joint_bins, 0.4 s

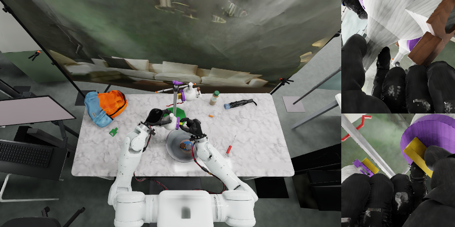R joints -84 -62 54 -101 -28 -10 -34, 446 -13 334, 9 100 0, -92 8 -39, 10, tips -14 -155 177, -13 -164 170, -14 -128 91, -2 -131 77, 6 -133 70. L joints 83 -66 -83 -119 22 0 -27, 454 47 402, -10 -97 -24, 99 -11 3, 21, tips -30 147 195, -13 165 189, -29 126 96, -17 127 82, -2 122 75. Camera 47 55 1313, 43 -1 -90, -1 -100 0

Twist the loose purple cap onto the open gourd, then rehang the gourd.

118 134 143 79 188 208 190 0 128 128 128 128 128 128 128 128 128 128 128 128 128 128 128 128 128 128 128 128 128 127 0 128 128 128 128 128 128 128 128 128 128 128 128 128 128 128
